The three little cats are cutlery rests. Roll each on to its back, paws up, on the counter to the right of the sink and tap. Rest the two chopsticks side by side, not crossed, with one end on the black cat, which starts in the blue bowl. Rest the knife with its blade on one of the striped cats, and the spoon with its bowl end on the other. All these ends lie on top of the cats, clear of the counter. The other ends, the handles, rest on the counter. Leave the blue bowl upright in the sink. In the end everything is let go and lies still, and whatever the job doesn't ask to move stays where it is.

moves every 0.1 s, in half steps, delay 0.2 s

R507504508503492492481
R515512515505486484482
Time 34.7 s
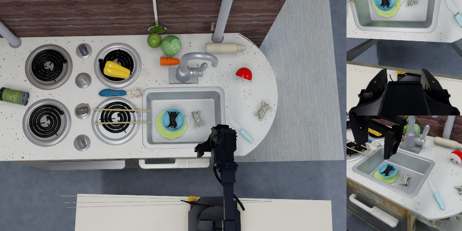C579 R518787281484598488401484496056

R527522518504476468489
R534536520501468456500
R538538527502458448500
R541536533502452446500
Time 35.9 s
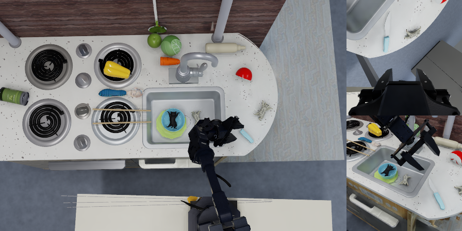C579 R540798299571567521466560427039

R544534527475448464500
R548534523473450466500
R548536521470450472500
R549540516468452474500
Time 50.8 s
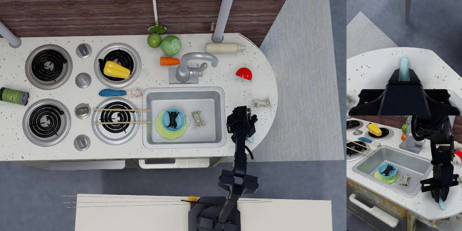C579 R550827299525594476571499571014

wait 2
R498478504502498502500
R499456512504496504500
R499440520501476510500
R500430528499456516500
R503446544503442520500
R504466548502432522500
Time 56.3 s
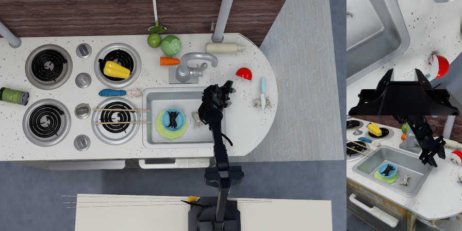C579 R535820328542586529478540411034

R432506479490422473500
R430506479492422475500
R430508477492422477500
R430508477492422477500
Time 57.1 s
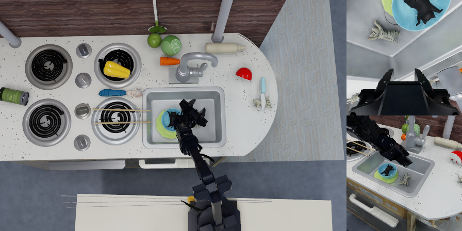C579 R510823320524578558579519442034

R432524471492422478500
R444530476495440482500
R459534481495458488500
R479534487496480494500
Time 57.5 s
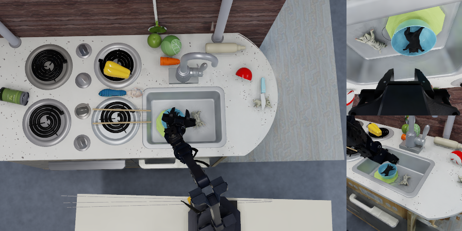C579 R497826316503578562599504490034

R493528492498492498500
R498516496
R500508496
hold
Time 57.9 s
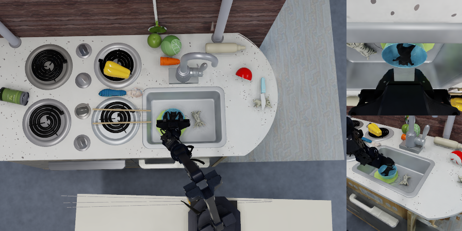C579 R493831314497579561600500505034

hold
hold
R496510502
R492518507502500500500
R492524505
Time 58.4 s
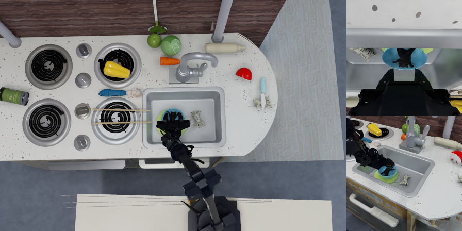C579 R493832314497579561600500505034

R494526502
R496520504
R498516504
R496506504
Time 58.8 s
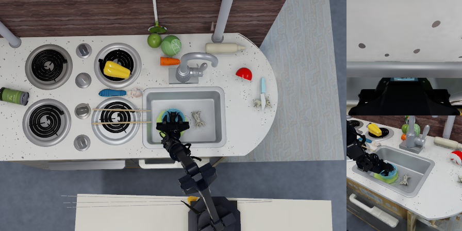C579 R493837313497580560600500505034

R496500504
R496496504
R498496506
R496496506
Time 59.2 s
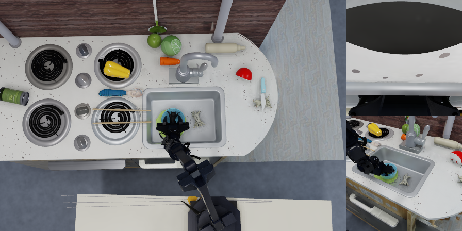C579 R493839313497580560600500505034

R498498504
hold
hold
hold
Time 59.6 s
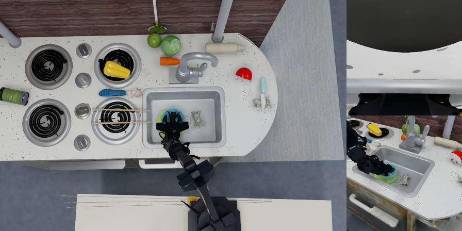C579 R492838314497579561600500505034

R500500500500500502494
R500500500500500500494
R500500500500500500488
R500500500500500500488
R502500500500500500488
R500500500500500500488
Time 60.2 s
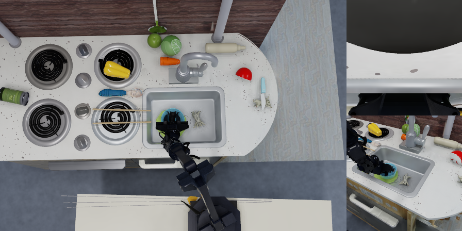C579 R492838314497579561600500505024

R500500500500500500494
R502500500500500500494
R500502498500500500494
R500500500500500500504
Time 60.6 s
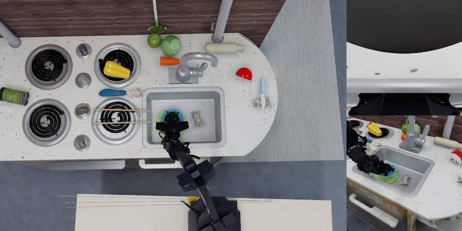C579 R492838314497579561600500505022

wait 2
R500488496
R500476494498500500500
R512456497503518508500
R520438505507536516500
R531448506514552525500
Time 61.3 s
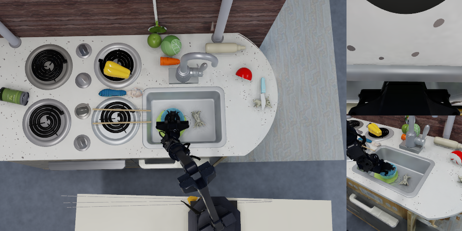C579 R493836314499579562600500502022

R535462507518564533500
R540474505521568535500
R540478505523568534500
R540486503522566532500
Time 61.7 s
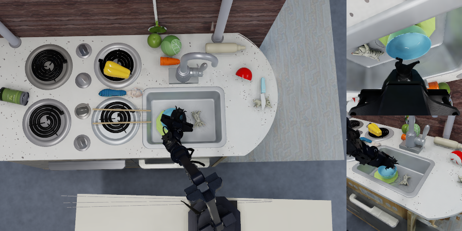C579 R498827315508573567592521466022

R538490501524566532500
R534486505529564536500
R531482510533562538500
R527484508535560536500
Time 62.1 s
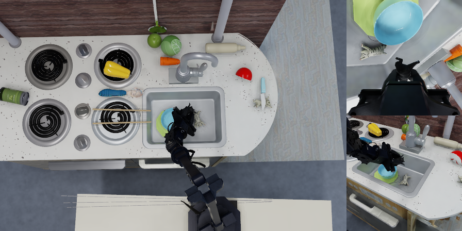C579 R505823317524565573558551436022

R524488504535558536500
R522488504539556535500
R522490504541554535500
R520492505543552535500
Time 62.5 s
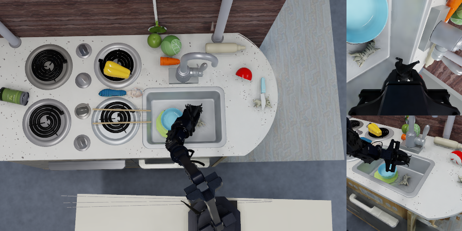C579 R511820318539555574511577437022

R520492503545552535500
R526494502547552535500
R532494502549552533500
R536496501548552531500
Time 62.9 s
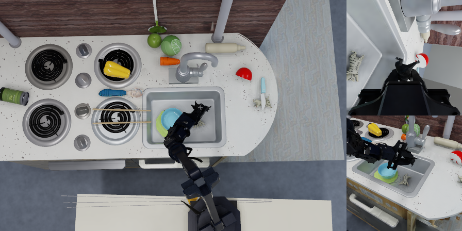C579 R516818318554544572469590468022

R538498501550552530500
R544498501554552526500
R550498500556552524500
R552500498556550522500
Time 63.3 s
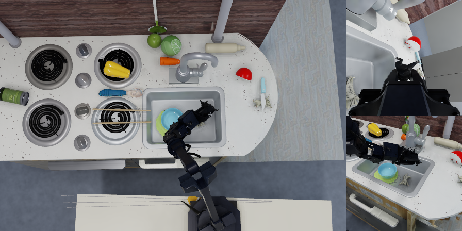C579 R522817319569533564445582516021

R554500498558550520500
R558500498559548516500
R560500498561548514500
R560506496563548511500
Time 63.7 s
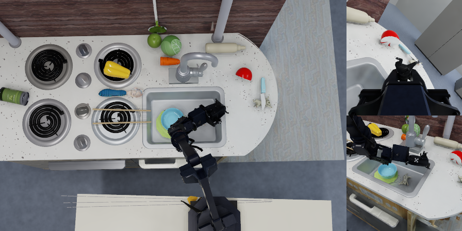C579 R531816319584522550447555565021

R560508496563546509500
R550518496548536504500
R540524497538528501500
R526528496522518500500
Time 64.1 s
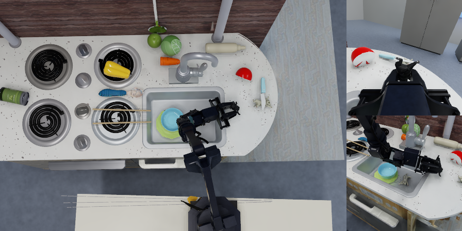C579 R542817318594513530468515594021

R516528497512510499500
R508520497506506500500
R506516500
R506508500
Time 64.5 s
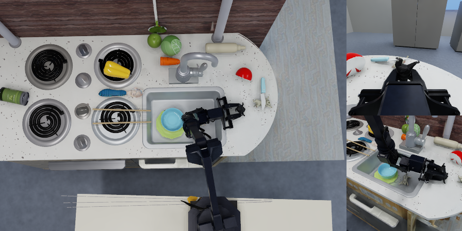C579 R545822318597509523477501597021

R506502498
R504500498
R506500498
R506500498
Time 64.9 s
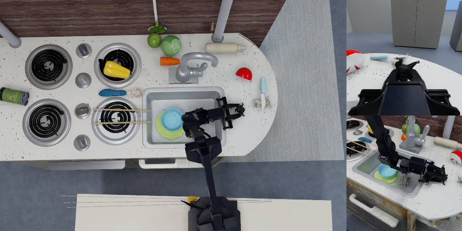C579 R545824318597509522478501597021

R506500498
hold
hold
hold
hold
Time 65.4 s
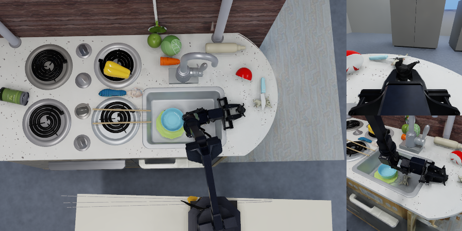C579 R546824318597509521478500598021

R500500500500500500523
R500500500500500500523
R500500500500500500516
hold
hold
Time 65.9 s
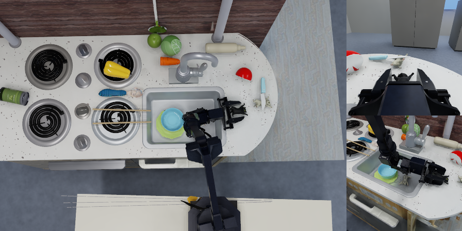C579 R546824318597509521479500598042

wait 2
R494484498
R486468497498498502500
R465460491507506512500
R449454488516516523500
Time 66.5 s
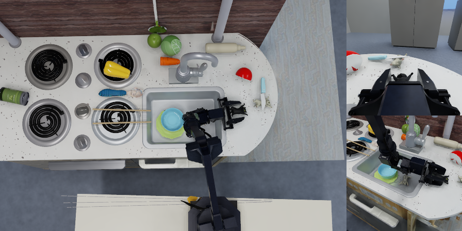C579 R546823318597509520480499598043

R431480485525526536500
R423504484531534546500
R423528488528542548500
R427542491521544547500
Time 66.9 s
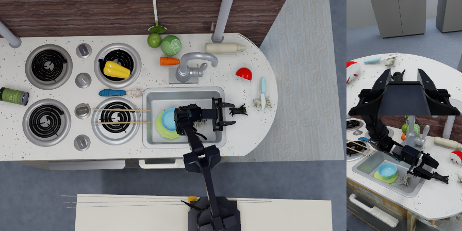C579 R538818313596527504500485599043

R438550501521550545500
R446556506519552543500
R457546509517556541500
R465532511515558541500
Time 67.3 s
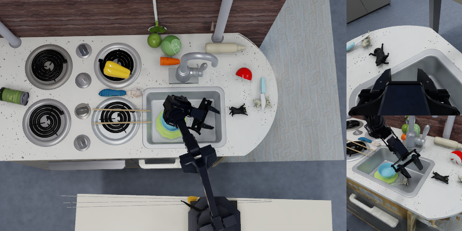C579 R524826310579557478541476588043

R473510516517560541500
R477496518519562541500
R483498515515554535500
R489500515512544527500
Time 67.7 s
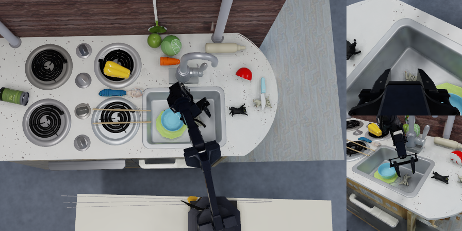C579 R516832311545579457579487560043

R495520508507528516500
R498534504503514508500
R498524502502506504500
R500514502
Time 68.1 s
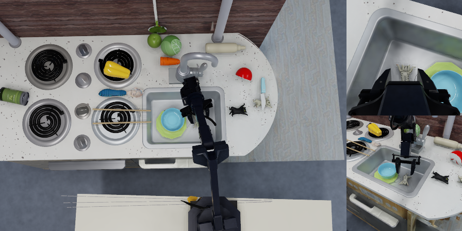C579 R514833313519586453594499535043

hold
hold
hold
hold
hold
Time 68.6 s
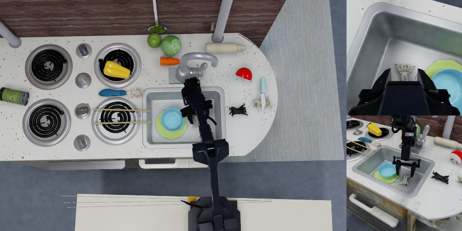C579 R514836313517587453594500534043

hold
hold
R500512498500498502495
R500522498498496502495
R500528498
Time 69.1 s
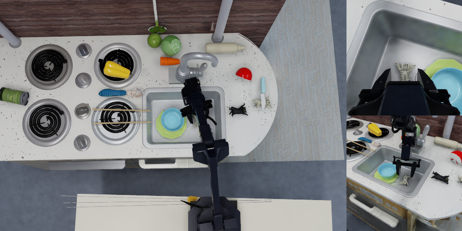C579 R513836313517587454594500534043

R500532498
R500524500500500500500
R500518500
R500510500
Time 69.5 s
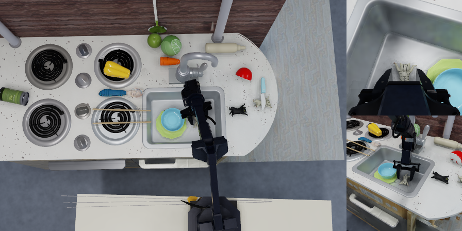C579 R513841313517587453594500534039

hold
hold
hold
hold
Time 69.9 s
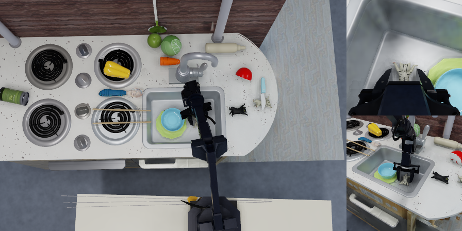C579 R513843313517587453594500534039

R500500500500500500494
R500498500500500500494
R500500500500500500488
R500500500500500500488
R500500500500500500488
R500500500500500500488
